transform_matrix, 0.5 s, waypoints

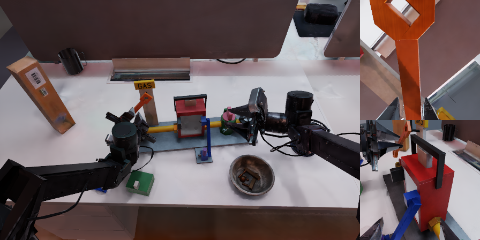R 449 -104 171, 29 94 -17, 96 -29 0, 49. L 479 198 152, 97 12 -19, 4 72 69, 14. Camera 0 1 707, 63 7 -77, 6 -100 -4
right matrix: 0.050 0.957 0.285 0.449 0.167 -0.290 0.942 -0.104 0.985 0.001 -0.174 0.171; gripper: 0.049
left matrix: -0.218 0.045 0.975 0.479 0.679 0.725 0.119 0.198 -0.701 0.688 -0.188 0.152; gripper: 0.014

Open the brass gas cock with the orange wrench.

right matrix: 0.052 0.957 0.286 0.449 0.168 -0.291 0.942 -0.104 0.984 -0.001 -0.176 0.171; gripper: 0.050
left matrix: -0.233 0.036 0.972 0.499 0.680 0.721 0.136 0.201 -0.695 0.692 -0.193 0.147; gripper: 0.000
